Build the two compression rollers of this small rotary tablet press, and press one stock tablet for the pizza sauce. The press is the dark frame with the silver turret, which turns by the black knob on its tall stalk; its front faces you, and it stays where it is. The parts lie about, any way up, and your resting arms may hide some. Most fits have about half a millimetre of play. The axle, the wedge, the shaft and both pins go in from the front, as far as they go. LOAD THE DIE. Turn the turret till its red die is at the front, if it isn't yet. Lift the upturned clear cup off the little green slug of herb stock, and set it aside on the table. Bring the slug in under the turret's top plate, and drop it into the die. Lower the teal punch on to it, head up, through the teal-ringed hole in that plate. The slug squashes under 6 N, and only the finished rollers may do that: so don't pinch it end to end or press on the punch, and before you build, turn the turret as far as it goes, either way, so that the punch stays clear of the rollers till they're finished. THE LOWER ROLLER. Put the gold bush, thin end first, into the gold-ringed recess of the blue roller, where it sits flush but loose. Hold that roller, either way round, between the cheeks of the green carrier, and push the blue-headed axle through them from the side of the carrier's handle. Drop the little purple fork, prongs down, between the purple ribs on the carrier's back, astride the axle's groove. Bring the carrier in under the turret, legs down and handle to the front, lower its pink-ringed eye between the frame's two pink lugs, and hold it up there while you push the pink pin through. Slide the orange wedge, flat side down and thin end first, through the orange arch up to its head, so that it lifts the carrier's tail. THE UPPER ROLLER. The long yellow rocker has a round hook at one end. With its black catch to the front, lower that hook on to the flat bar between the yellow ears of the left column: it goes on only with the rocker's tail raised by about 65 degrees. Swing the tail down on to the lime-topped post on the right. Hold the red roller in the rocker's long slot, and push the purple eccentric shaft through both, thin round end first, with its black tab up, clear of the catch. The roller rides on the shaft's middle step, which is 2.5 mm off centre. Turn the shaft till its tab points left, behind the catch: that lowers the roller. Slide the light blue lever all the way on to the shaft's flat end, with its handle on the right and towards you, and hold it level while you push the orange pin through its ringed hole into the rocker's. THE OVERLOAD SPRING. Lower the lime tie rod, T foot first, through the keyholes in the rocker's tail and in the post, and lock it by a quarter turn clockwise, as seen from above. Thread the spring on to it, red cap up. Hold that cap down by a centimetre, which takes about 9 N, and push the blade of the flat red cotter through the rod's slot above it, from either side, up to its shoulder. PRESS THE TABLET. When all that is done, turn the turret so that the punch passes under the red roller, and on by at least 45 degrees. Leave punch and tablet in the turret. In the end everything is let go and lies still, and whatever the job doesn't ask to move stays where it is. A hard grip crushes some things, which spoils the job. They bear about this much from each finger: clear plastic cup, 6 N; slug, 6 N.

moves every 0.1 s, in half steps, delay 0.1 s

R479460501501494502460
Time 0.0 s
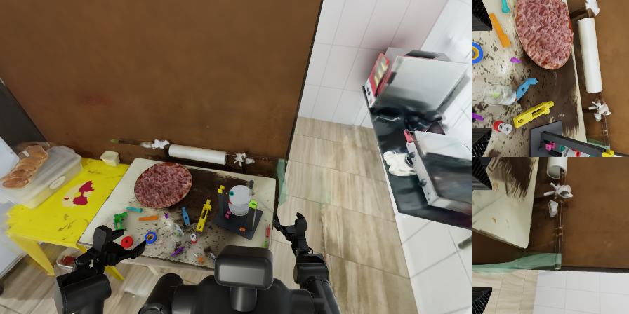C548 R573766399491528596600502509106e578757254 L403732351532559574591501460106e408732242

R461422501503486503460
R452392505508482502460e547502537
R452396505508484502460e554500549
R450398505508482500473
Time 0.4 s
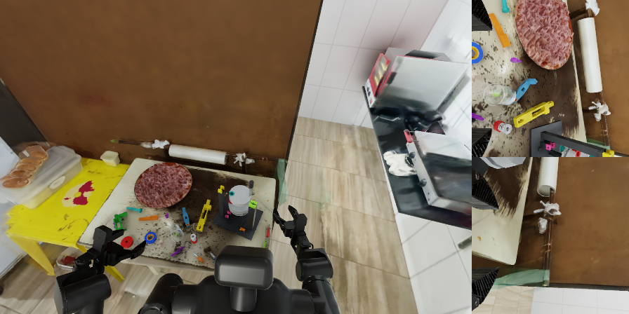C548 R565752399481527595598505518064e582758260 L403732351532559574591501460106e408732242

R443402505508480502483
R439404506508480502493
R435404506508478500500e525498586
R429408506510476500500e533490590
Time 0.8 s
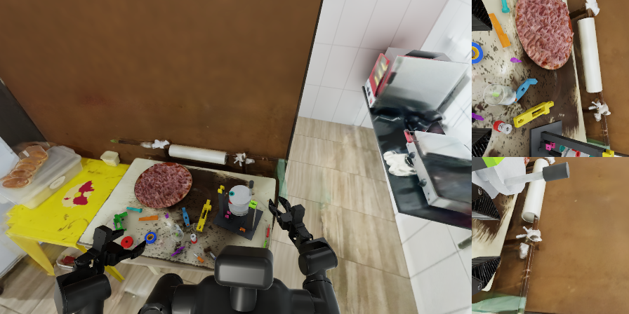C548 R552734399467523592594506533043e586759273 L403732351532559574591501460106e408732242

R430416509511476496500
R439444506507478497500
R456468504505484497500
R471486501502490499500e528486523
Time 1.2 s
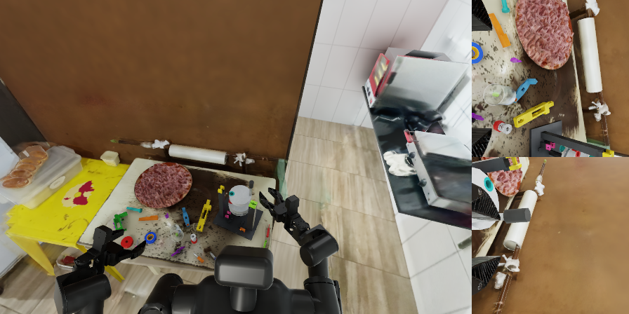C548 R539720400453518586588502547043e590757288 L403732351532559574591501460106e408732242

R473490500502492499500e529486517
R483494502501494496500
R482494500500494498500
R485494501
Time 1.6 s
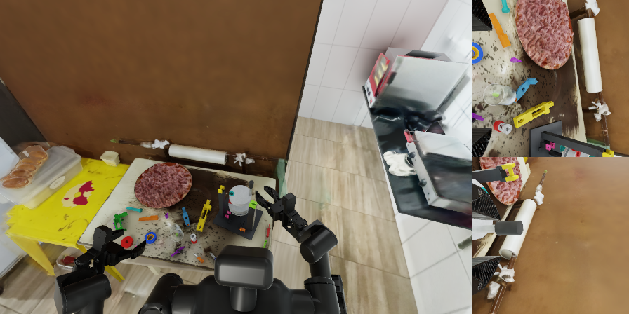C548 R534718401449518584585501552043e594754292 L403732351532559574591501460106e408732242

R485494501500494500500e521490509
R484494500502494500500e524488510
R491496504
R492500500
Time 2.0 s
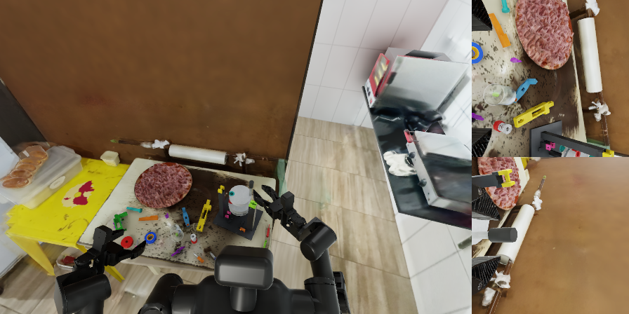C548 R532717401446517582584500555043e596753294 L403732351532559574591501460106e408732242

hold
hold
hold
R488504516
R479508530
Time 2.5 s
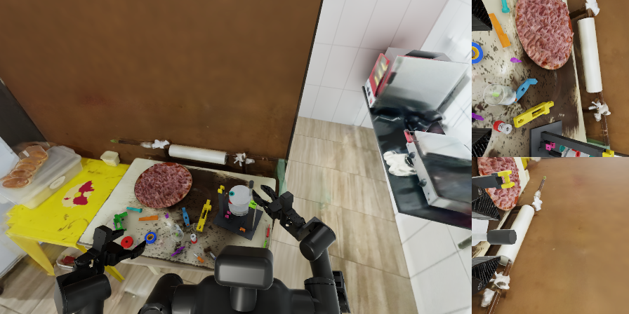C548 R531717401446517582584500555043e596753295 L403732351532559574591501460106e408732242

R480506524
R483504519
R485502519
R486502517
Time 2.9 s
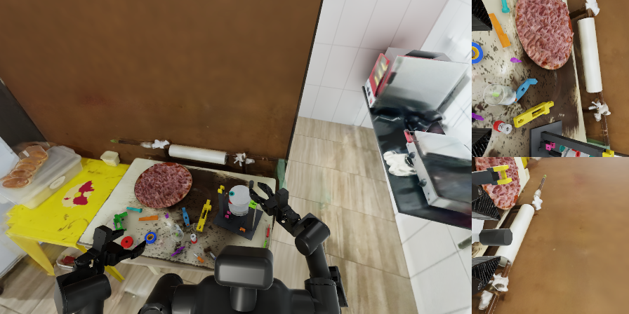C548 R527718406446517582584500555043e595752298 L403732351532559574591501460106e408732242

R491500512
R493500511e508494510
R493500511e508492510
R493504511
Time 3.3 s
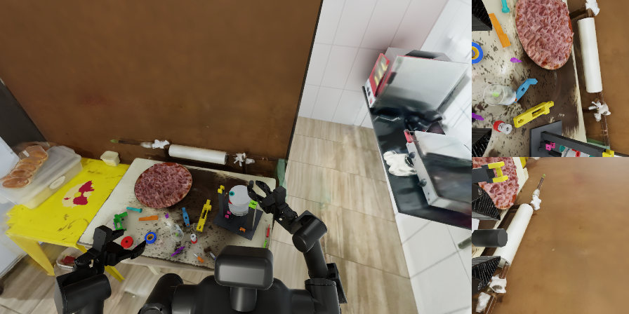C548 R525718409446517582584500555043e594752300 L403732351532559574591501460106e408732242

R491502512
R493502513
R496500507500498500460
R500500502500498500460
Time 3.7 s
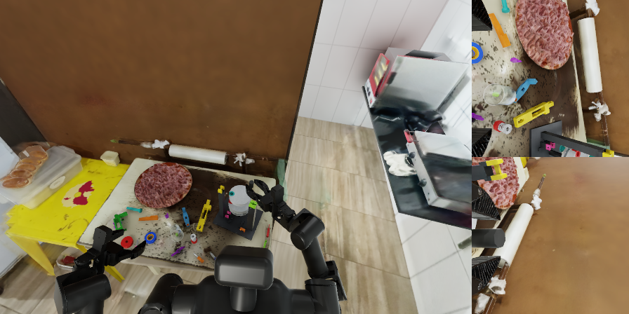C548 R524719411446517582583500555038e594751302 L403732351532559574591501460106e408732242

R500498500500500500468
R500498500500500500478
R500498500500500500478
R500498500500500500478
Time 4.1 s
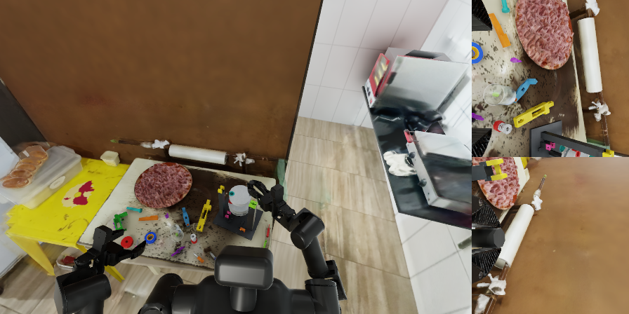C548 R524719411445518582583500555023e594751302 L403732351532559574591501460106e408732242

hold
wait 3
R499498514
R499500531
R493498537
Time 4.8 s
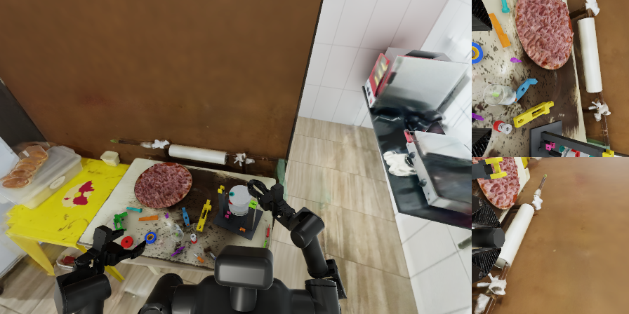C548 R524719413445518582583500555023e594750304 L403732351532559574591501460106e408732242

R488498536
R483498531
R482498525
R483498519
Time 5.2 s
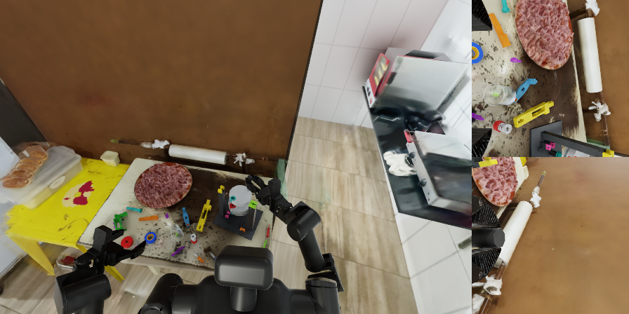C548 R522719419446518582583500555023e593749309 L403732351532559574591501460106e408732242

R489498512
R490498508e507494506
R488500507e508492508
R486500507
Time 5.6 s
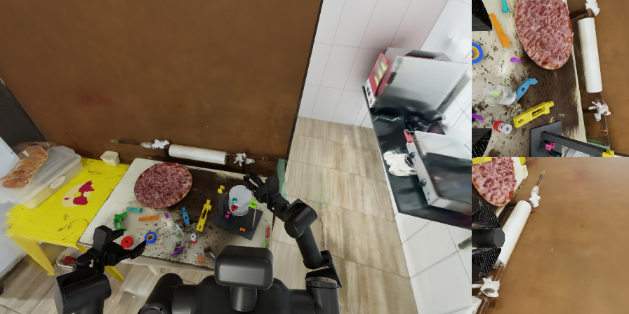C548 R519719422446518582583500555023e592748311 L403732351532559574591501460106e408732242

R486498507
R486498509
R490500506
R496500501
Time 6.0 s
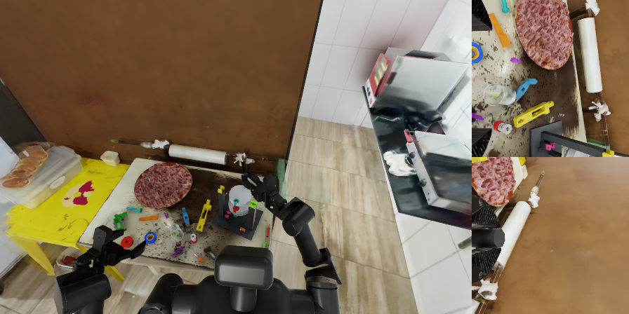C548 R517719423445518582583500555023e591747313 L403732351532559574591501460106e408732242

hold
hold
hold
R498500500502500500518 L505510505500500500485
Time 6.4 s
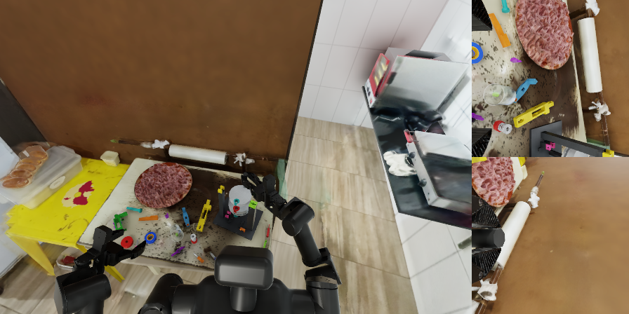C548 R517719423445518582583500555023e591747313 L403732351532559574591501460106e408732242

R498500500502500500518 L510518510500502500485
R500500500500500500516 L515522514498502500487
R502504500498500500507 L515524516498502500494
L515522516
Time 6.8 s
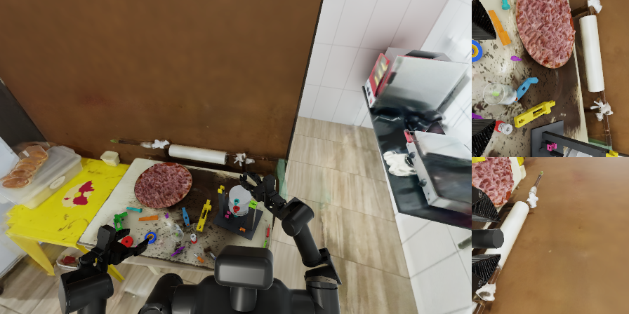C548 R517719423445517582583500555038e591747313 L404735353532560573591501459090e408733242

Re512494503 L515522516
Re514492503 L513522513e499496498
L510512509e495492495
R501500496 L509516506496502499500
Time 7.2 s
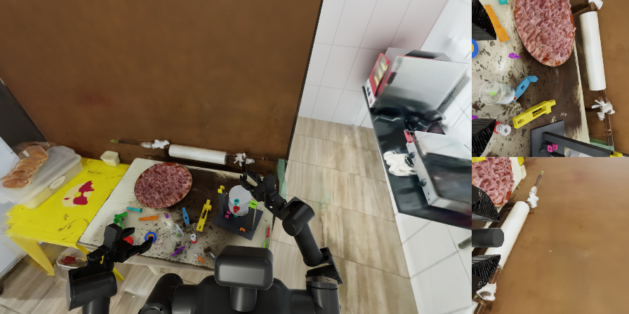C548 R517719423445517582583501555039e593747313 L407739356533560573591501459090e409733242

R504498491 L510520510
R507498489 L513524513
R510500490 L513524513498502500500
R509500490 L513524513
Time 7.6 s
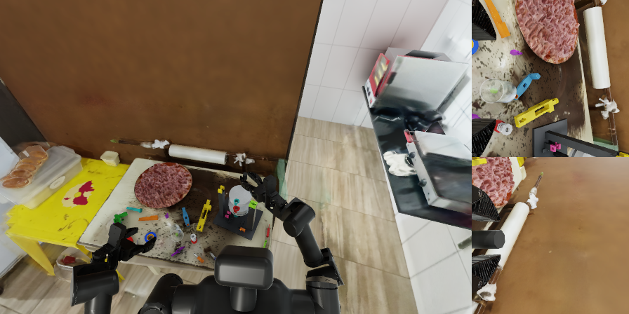C548 R517718422445517582583501556040e593747312 L409743358533561572591500458090e408733242

R509500490 L513522515
R509498490 L515522516498502500500
R508500494 L510514510
R508500492 L508514510
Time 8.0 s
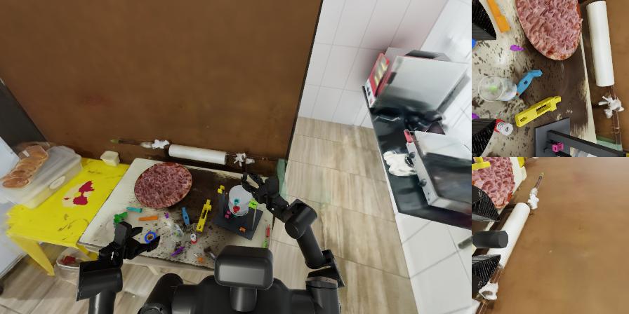C548 R518718420445517582583501556040e594747311 L412748361534562571590500457090e408734244

R511500486 L509518512500500502500
R514498485 L513522515
R514498485 L515522516498502501500
R512498482 L515522516e489496512
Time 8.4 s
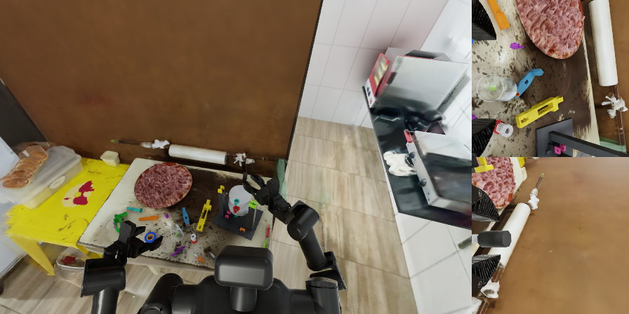C548 R520718418445517582583501556040e595748309 L414752363534563570590500457090e408734245

R512498482 L513522515498502500500
R514498485 L513524513496502499500
R510498490 L508516508
R505500497 L508514508
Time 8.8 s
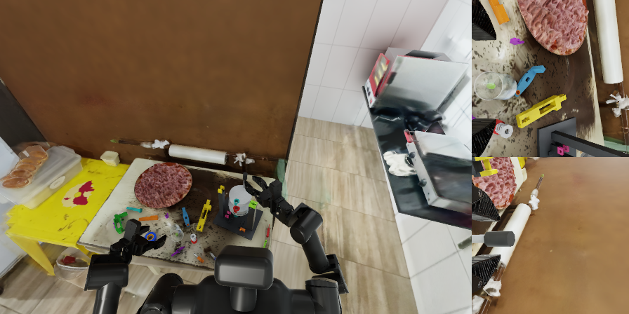C548 R522717415445517582583501556040e596748307 L416756366535564569590499456090e406734247

L509518512498500501500
L513522515
L513522515498500501500
L513522513496500501500
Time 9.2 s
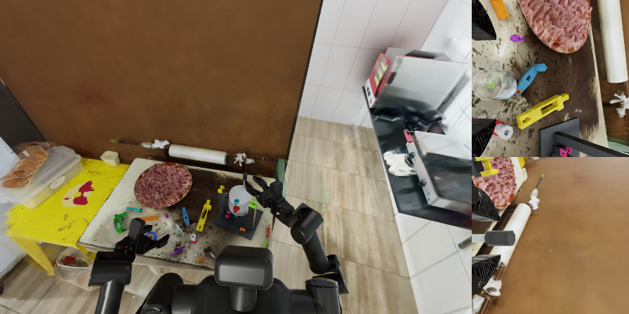C548 R523717414445517582583501555040e597748307 L418760368534565568590500456090e405735249

L513520515
L511520515498500501500
L508516510
L508512508
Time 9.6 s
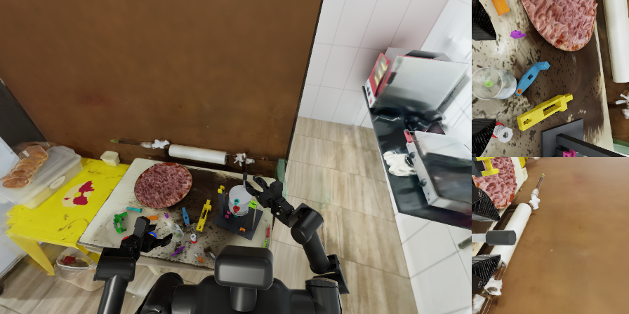C548 R523717414445517582583501555040e597748307 L420764371533567567590499456090e404736252

L508514510498500501500
L508514510
L508512510
L506510508498500501500
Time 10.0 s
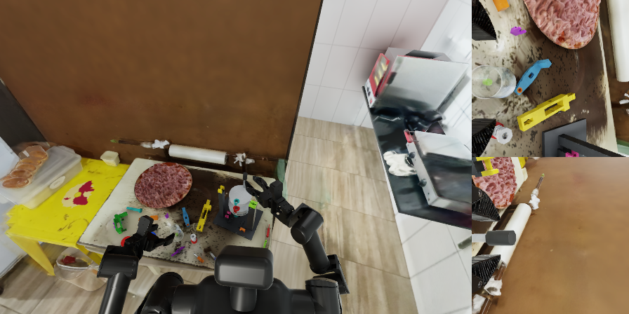C548 R523717414445517582583501555040e597748307 L422767372533568566590499456090e404736254

L506508508
L504508507
L504510507
L503508507
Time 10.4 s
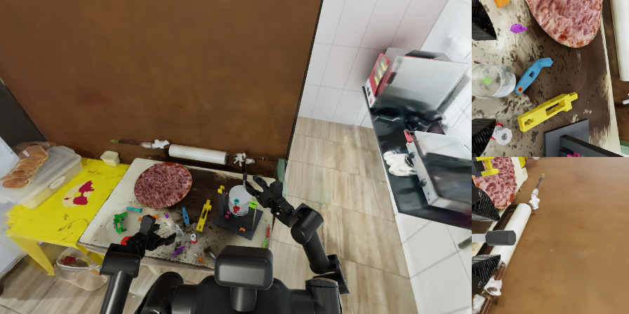C548 R523717414445517582583501555040e597748307 L423769373532569565590499456090e404737255

L503506505498500501500e490494508
L503504505e490494510
L503504505
L503506505
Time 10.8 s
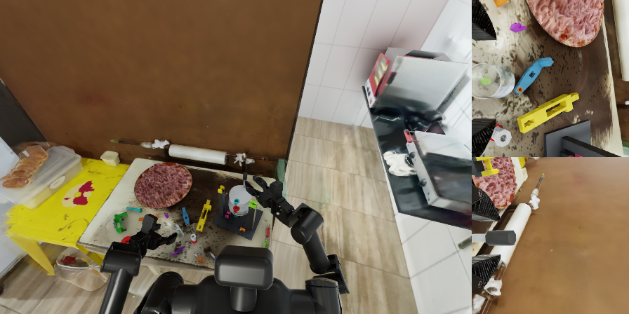C548 R523717414445517582583501555040e597748307 L424770374532570564590500456090e402736257

L503504505
L501504504
L501504504
L501504504
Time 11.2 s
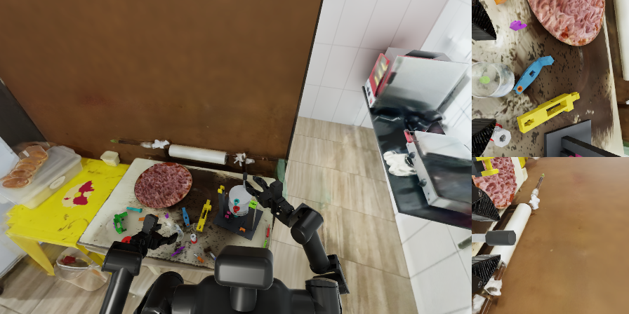C548 R523717414445517582583501555040e597748307 L424771375532570564590499456090e403737257

L501504504
L501504504500500502500
L501504504
L503502505
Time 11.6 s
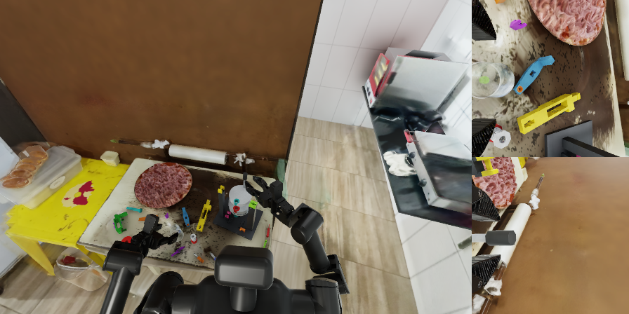C548 R523717414445517582583501555040e597748307 L425772375532570564590500456090e403737258

L503504505
L501504502
Le491492504
Le491492504
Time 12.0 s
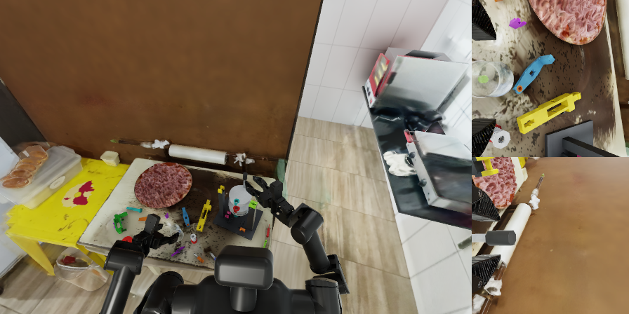C548 R523717414445517582583501555040e597748307 L426772376532570564590500456090e402737258

hold
hold
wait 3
L494504490498500500495
L490508479498500500495
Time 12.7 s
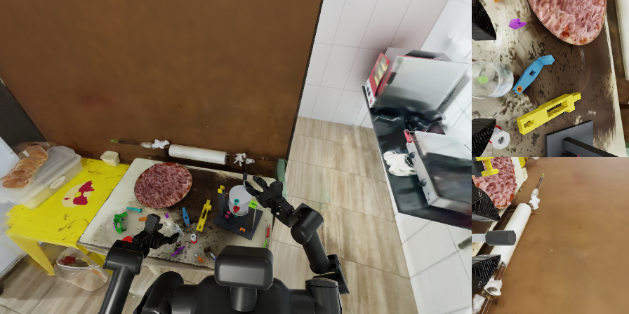C548 R523717414445517582583501555040e597748307 L425773376532570564590500456090e402736258

L489510475500500500495
L492508480500500500495
L499512494500500500495
L503516505500500500495
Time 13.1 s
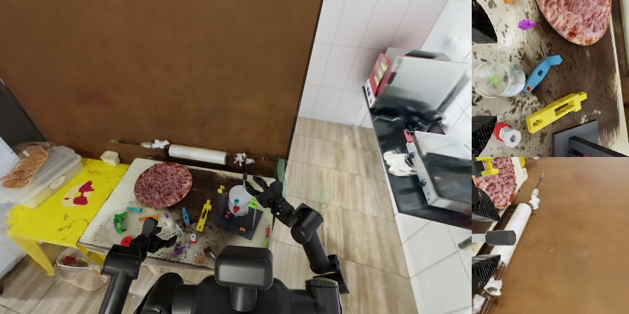C548 R523717414445517582583501555040e597748307 L423774372532570564590500456084e402735253

L506522508
L504516509
L504512507
L504512507
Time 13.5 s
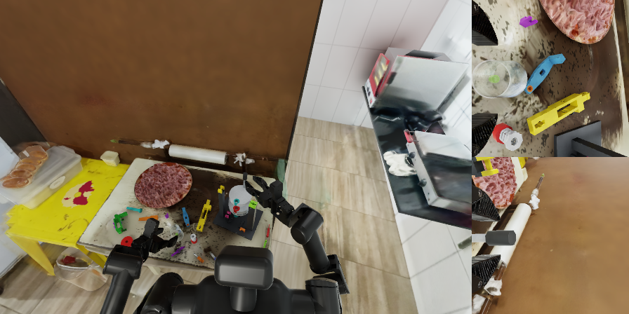C548 R523717414445517582583501555040e597748307 L424778373532571563590499456080e403735254

L504512507
L503510507
L503508507
L503508507
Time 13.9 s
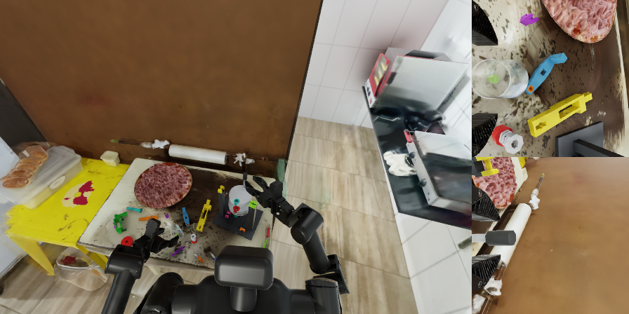C548 R523717414445517582583501555040e597748307 L425780374532571563590499456080e403736254

L503506507
L503504505
L503504505
L501504504
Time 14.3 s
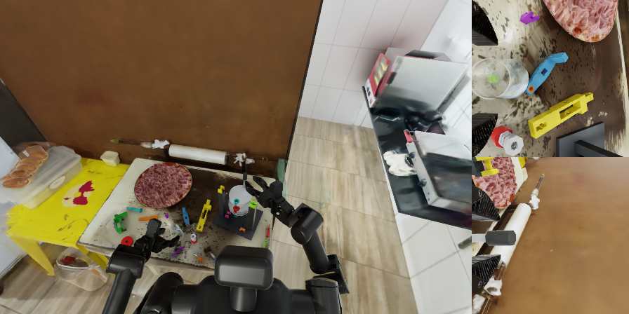C548 R523717414445517582583501555040e597748307 L425782375532571563590499456080e403736255

L501504506
L501504506
L503504505
L503504505
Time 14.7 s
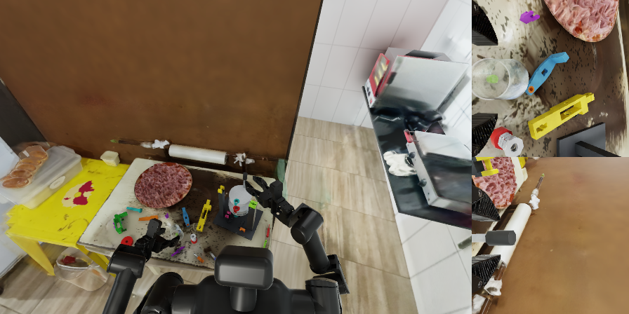C548 R523717414445517582583501555040e597748307 L425783375532571563590499456080e403736255

L501504504
L501504504
L501504504
L503502505
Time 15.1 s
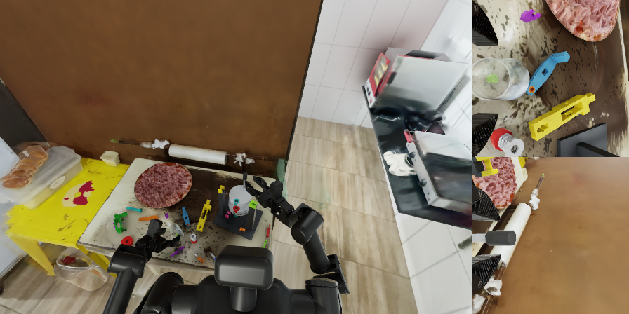C548 R523717414445517582583501555040e597748307 L425784376532571563590499456080e403736255

L501502504
L501504504
L501502504
L501500504500500500495
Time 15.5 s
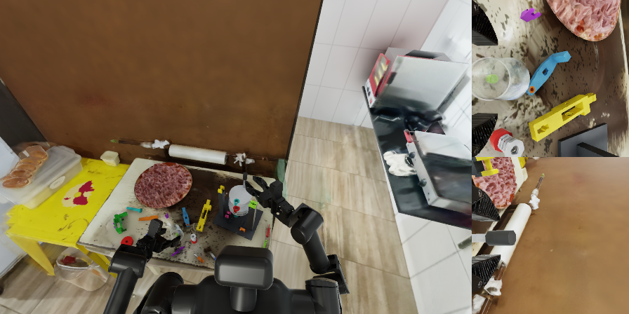C548 R523717414445517582583501555040e597748307 L426785376532571563590499456080e403737256

L501498502500500500495
L500500502500500500495
L501500502500500500495
L502498500500500500495
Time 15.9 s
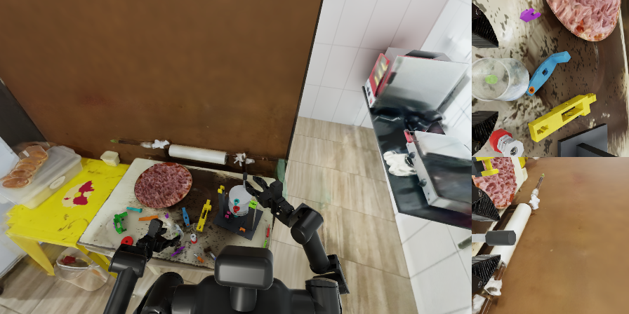C548 R523717414445517582583501555040e597748307 L426785377532571563590499456075e403737256

L500498500500500500495
L500498500500500500495
L500500500500500500495
L500500500500500500495
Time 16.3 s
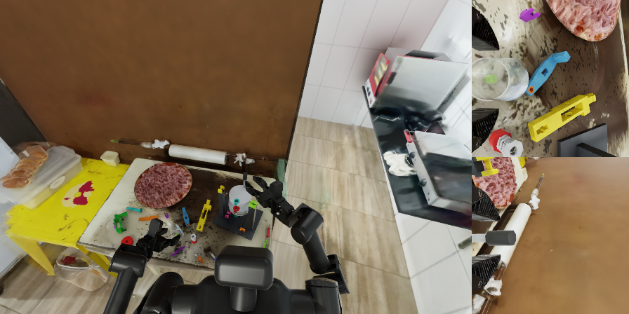C548 R523717414445517582583501555040e597748307 L426785377532571563590499456069e403737256

L500500500500500500495
L500500500500500500495
L500500500500500500495
hold
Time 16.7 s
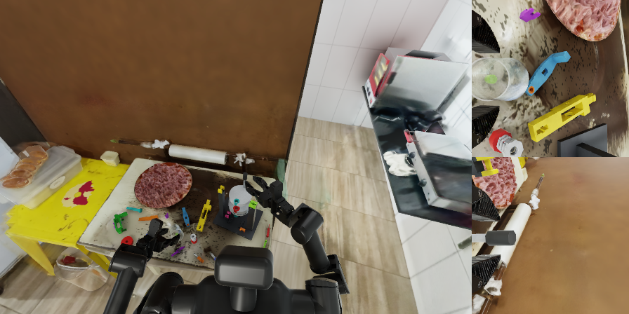C548 R523717414445517582583501555040e597748307 L426785377532571563590499456063e403737256

hold
hold
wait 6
L500500500500500500495
L500500500500500500495
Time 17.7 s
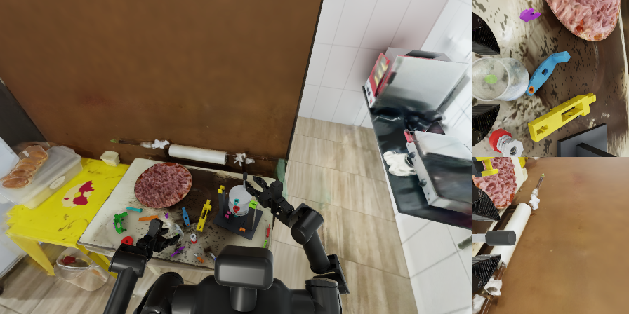C548 R523717414445517582583501555040e597748307 L426785377532571563590499456060e403737256

hold
hold
hold
hold
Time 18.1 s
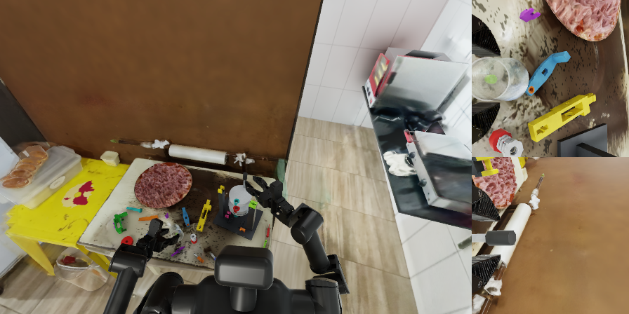C548 R523717414445517582583501555040e597748307 L426785377532571563590499456056e403737256

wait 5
L500488500
L500476500
L500466502
L500468502
L501468504
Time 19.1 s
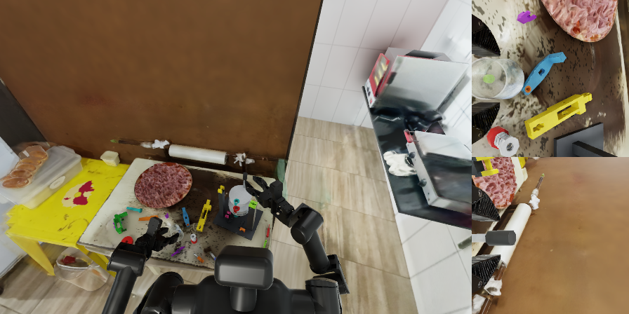C548 R523717414445517582583501555040e597748307 L426781376532571563590499456056e402737257

L503468507
L502468509
L503468507
L501476504
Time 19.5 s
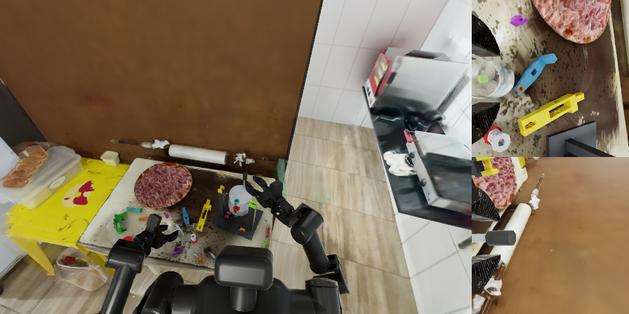C548 R523717414445517582583501555040e597748307 L426775377532571563590499456056e402737260

L505484515
L509492523
L512492527
L512494527
